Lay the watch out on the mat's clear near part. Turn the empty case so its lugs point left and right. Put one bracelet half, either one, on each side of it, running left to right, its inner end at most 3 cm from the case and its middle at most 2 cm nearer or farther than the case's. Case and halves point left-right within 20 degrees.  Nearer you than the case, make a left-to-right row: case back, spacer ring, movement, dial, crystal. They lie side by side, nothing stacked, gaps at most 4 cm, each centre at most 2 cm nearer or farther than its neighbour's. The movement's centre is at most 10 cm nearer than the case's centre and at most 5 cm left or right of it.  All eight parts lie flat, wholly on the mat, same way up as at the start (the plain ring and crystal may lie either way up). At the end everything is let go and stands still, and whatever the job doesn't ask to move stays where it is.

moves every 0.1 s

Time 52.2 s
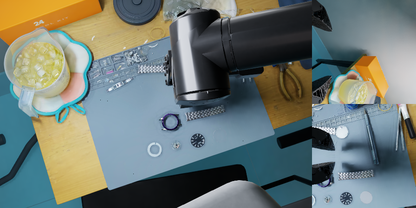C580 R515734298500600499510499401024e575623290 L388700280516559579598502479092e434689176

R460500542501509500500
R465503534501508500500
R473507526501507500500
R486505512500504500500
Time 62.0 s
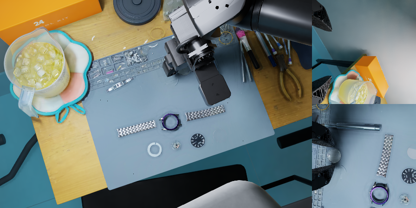C580 R518740312500600500409500458039e583638287 L388700280516559579598502479092e434689176

R501503500
R500500500
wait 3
R500500500500500500486
R500500500500500500486
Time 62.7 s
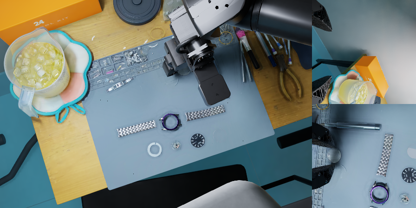C580 R517740312500600500409500458034e583638287 L388700280516559579598502479092e434689176

R501501500500500500489
R501501500500500500494
R501498500500500500494
R501496500500500500494
R501489501500500500504
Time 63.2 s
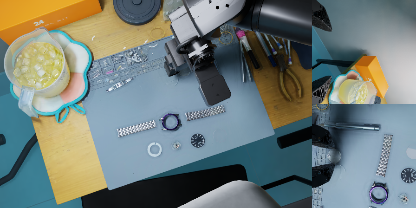C580 R518739312500600500409500458032e583638287 L388700280516559579598502479092e434689176

R500483501
R498488502
R498495501
R499498500
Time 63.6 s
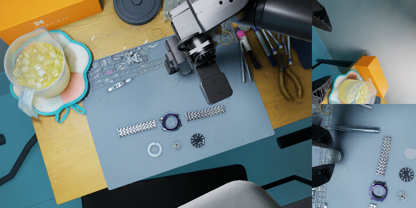C580 R518736312500600500409500458032e584636287 L388700280516559579598502479092e434689176

R499498500
R499498500
R499498500
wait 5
R494497490
R488495479
R479496463
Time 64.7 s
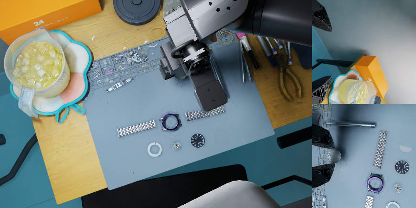C580 R514734307500600501409501459032e584636287 L388700280516559579598502479092e434689176

R475498453
R472501445
R471501444
R470502444e485525494
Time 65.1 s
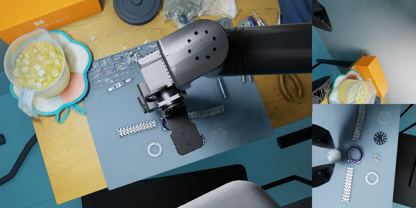C580 R503734288501600501409501459032e581641286 L388700280516559579598502479092e434689176

R470503444e482529492
R470505444
R471506445
R478509457
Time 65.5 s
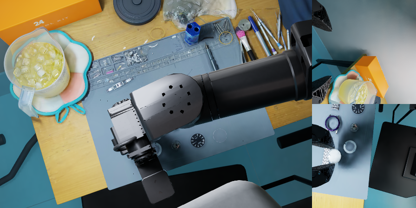C580 R491735268500600501409500459032e573650284 L388700280516559579598502479092e434689176

R484512466
R493512483
R498510493
R500507500
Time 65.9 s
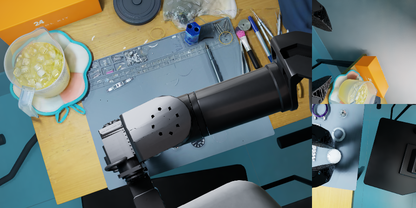C580 R488739262500600500409500458032e569654282 L388700280516559579598502479092e434689176

R500505499
R499504498500500500514e500506497
R499503499500500500508e500506497
R499501498
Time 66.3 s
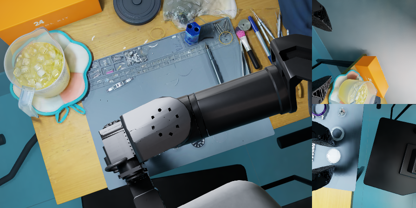C580 R488740262500600500409500458040e569655281 L388700280516559579598502479092e434689176

hold
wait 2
R500494500
R500486500
R500474500500500500521
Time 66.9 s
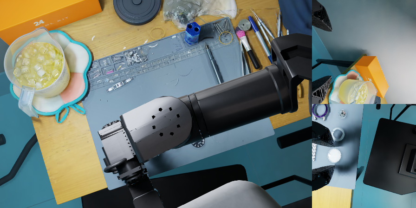C580 R489736261501600500409500458042e570654282 L388700280516559579598502479092e434689176

R501465502500500500521
R502455502500500501540
R504450503501500501538
R503455503501499501527
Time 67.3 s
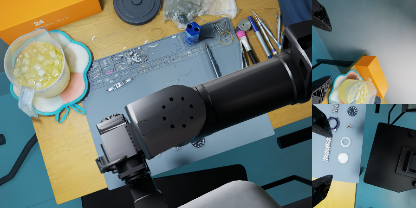C580 R490719261501600500409501458084e572648284 L388700280516559579598502479092e434689176

R502462503500499501513e503470511
R501479502e501477508
R501493504
hold
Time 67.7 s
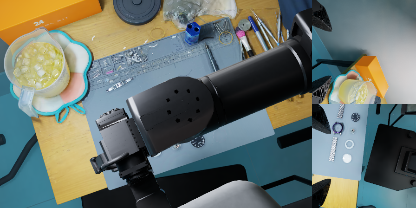C580 R491711262500600500409500458093e572642287 L388700280516559579598502479092e434689176

hold
hold
hold
hold
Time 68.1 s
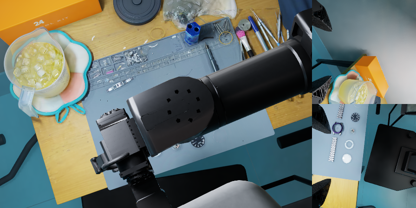C580 R491711262500600500409500458093e572642287 L388700280516559579598502479092e434689176

hold
hold
hold
hold
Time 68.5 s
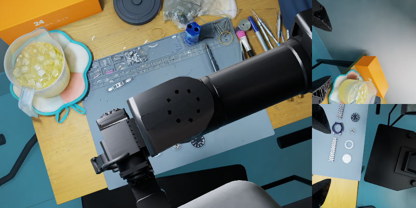C580 R491711262500600500409500458093e572642287 L388700280516559579598502479092e434689176

hold
hold
hold
hold
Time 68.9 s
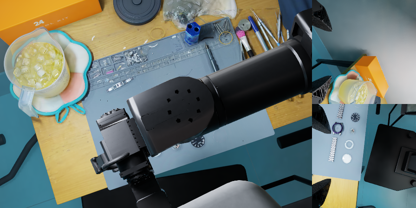C580 R491711262500600500409500458093e572642287 L388700280516559579598502479092e434689176

done
